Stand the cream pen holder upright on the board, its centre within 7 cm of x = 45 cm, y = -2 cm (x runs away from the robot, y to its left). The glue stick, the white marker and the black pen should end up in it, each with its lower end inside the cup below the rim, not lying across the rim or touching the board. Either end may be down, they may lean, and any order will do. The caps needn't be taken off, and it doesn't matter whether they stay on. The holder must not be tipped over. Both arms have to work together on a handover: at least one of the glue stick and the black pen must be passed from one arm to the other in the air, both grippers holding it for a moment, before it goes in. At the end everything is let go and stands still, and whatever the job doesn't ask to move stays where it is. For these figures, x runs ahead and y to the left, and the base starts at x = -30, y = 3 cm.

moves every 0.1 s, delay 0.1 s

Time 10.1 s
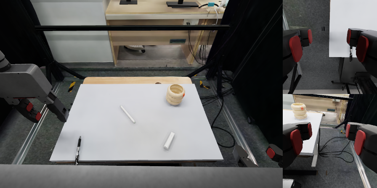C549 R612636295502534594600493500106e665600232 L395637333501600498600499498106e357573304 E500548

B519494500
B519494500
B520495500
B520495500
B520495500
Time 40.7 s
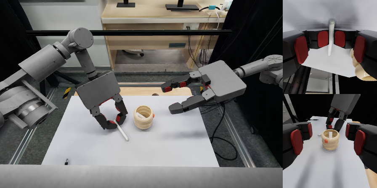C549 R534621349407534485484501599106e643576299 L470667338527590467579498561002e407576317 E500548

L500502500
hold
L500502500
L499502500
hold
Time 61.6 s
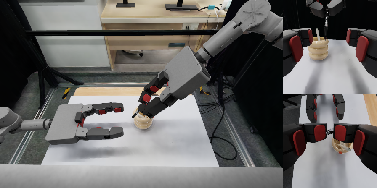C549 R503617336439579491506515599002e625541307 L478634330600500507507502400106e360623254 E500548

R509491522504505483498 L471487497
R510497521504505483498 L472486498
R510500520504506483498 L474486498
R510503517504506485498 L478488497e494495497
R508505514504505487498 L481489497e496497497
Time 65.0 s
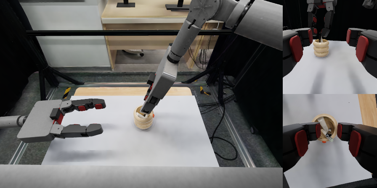C549 R509634350473596506527502596058e598531308 L459625329600500508508502400106e352618252 E500548

R506473499500500500532
R513480497500500500516
R521489496500500500505
R527496495499500500510
R531501495499500500514
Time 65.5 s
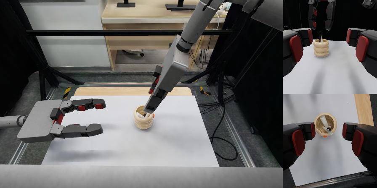C549 R515624348472596506526502597095e603526306 L459625329600500508508502400106e352618252 E500548

R532505494500500500509
R533507494500500500513
R532508494
R531508495
R526507495
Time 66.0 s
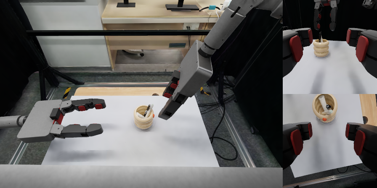C549 R533628344473596505526503597106e620526304 L460625329600500508508502400106e352618252 E500548

R523506496
R512503498
R503501500
hold
hold
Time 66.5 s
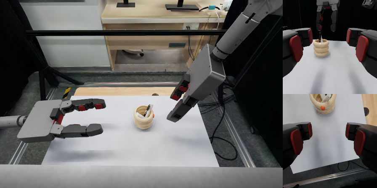C549 R541630343473596505527503596106e628527302 L460625329600500508508502400106e352618252 E500548

hold
hold
hold
hold
hold
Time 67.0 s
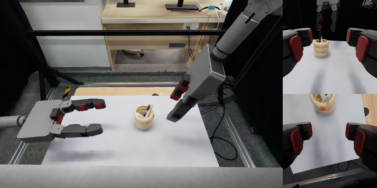C549 R541630343473596505527503596106e628527302 L460625329600500508508502400106e352618252 E500548

hold
hold
hold
hold
hold
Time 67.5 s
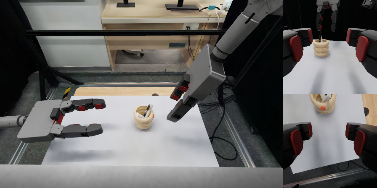C549 R541630343473596505527503596106e628527302 L460625329600500508508502400106e352618252 E500548

done
